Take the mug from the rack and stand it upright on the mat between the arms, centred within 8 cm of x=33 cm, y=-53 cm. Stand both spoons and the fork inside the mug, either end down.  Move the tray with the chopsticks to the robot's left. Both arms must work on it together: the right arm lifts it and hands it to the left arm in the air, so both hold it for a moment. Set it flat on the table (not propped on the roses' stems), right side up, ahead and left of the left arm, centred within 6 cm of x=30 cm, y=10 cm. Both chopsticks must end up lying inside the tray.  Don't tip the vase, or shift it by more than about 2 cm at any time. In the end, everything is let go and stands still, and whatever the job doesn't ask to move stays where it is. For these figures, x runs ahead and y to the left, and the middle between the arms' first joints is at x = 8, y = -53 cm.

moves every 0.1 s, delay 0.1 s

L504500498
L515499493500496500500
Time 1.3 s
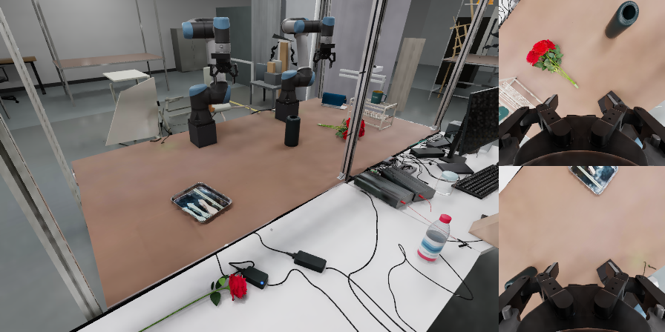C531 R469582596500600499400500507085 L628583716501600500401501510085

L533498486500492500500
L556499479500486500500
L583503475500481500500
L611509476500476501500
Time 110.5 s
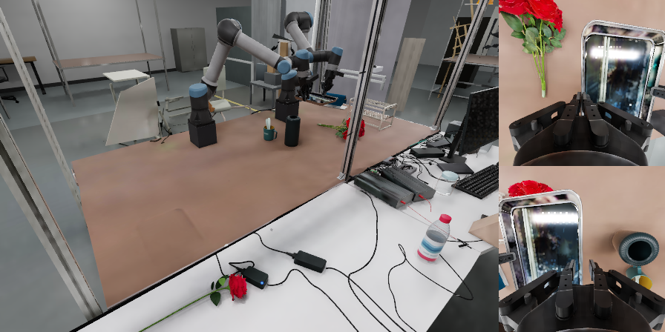C531 R596622676521596517425527440027 L634625707478596483426472439003

R471438483
R466437481
R461437480
R469452484
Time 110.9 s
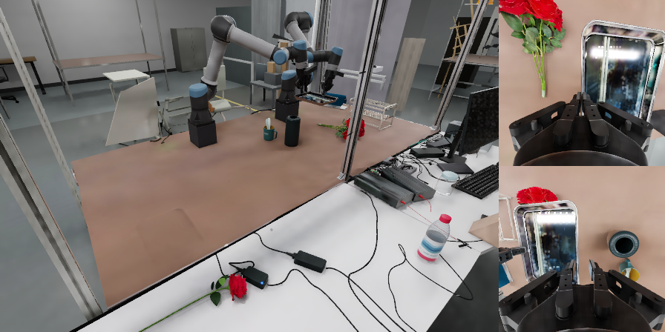C531 R590609673521596517425527440027 L634625707478596483426472439003

R478467489
R487481494
R493490497
R497495498
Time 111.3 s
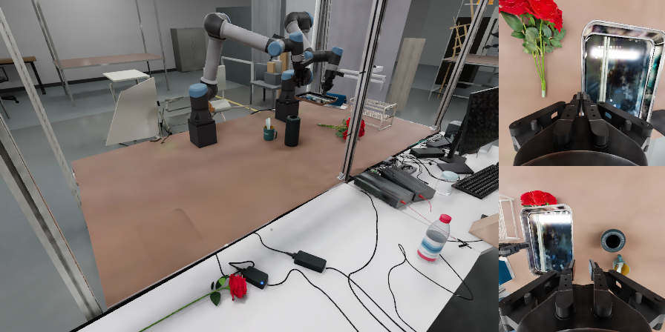C531 R584599669521596517425527440027 L634625707478596483426472439003

hold
R501502500
R502503501
R502503501
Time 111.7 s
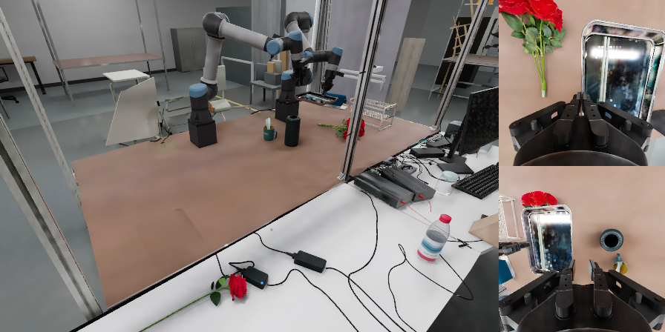C531 R583598669521596517425528440027 L634625707478596483426472439003

R502503501
R502503501
R502503501
R501502501
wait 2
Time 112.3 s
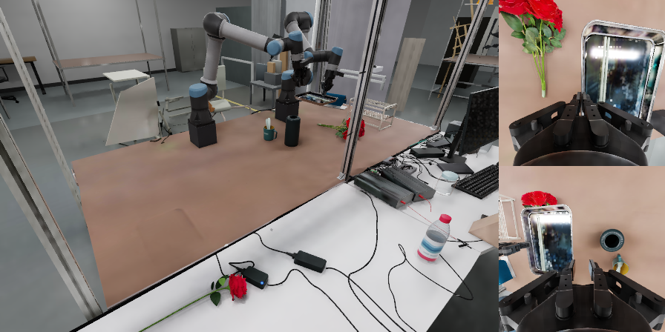C531 R583598669521596517425528440027 L634625707478596483426472439003

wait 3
L504502502
L516508508500500499497
L533517518501499498497
L553528533
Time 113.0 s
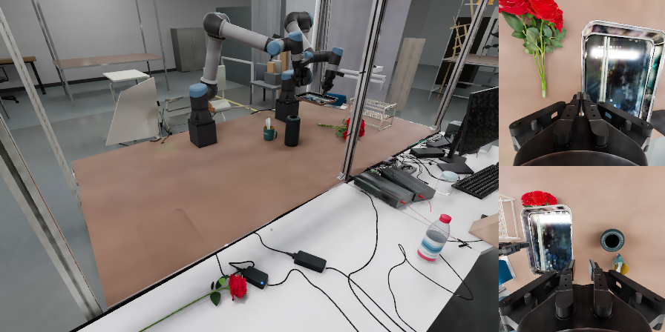C531 R583598669521596517425528440027 L635626708479596483426472439003

L571540550501498498497
L585551570502497498497
L569542560501498498497
L571549577501498499497
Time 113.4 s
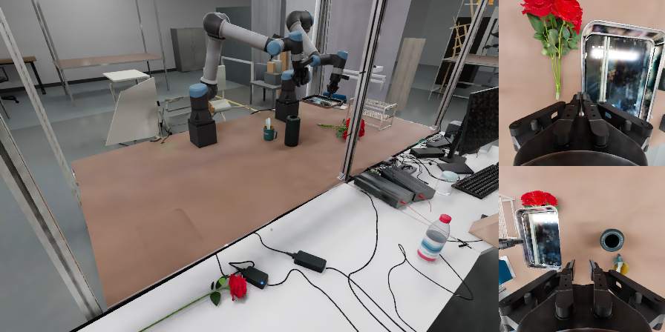C531 R583599669521596517425527440027 L650634718480597483426474438003

L570555595501498499497
L554545580
L553553598501498500497
L546559613501497501497
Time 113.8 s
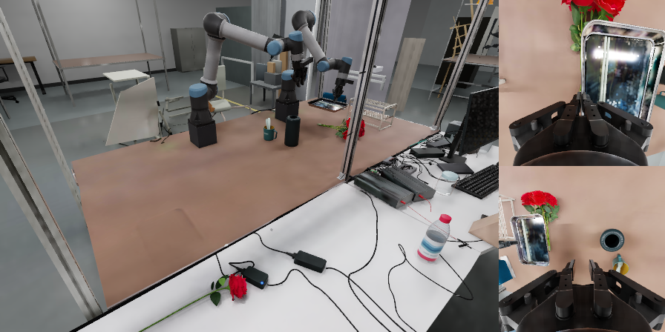C531 R583599669521596517425527440027 L666646737481597484427475436003

L534548593
L527553606
L517555611499498501497
L508557617498498502497
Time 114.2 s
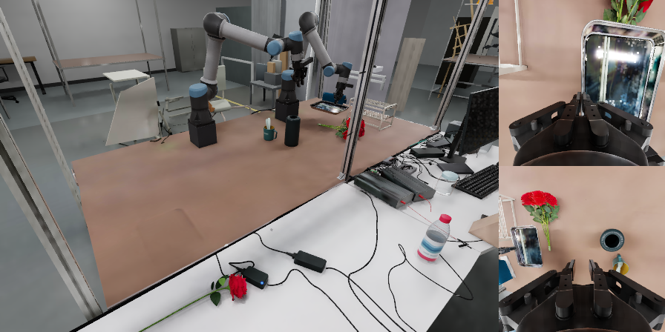C531 R583598669521596517425527440027 L675658761481597484428475435002

L503545592
L495542586
L491535572498499501497
L490528557
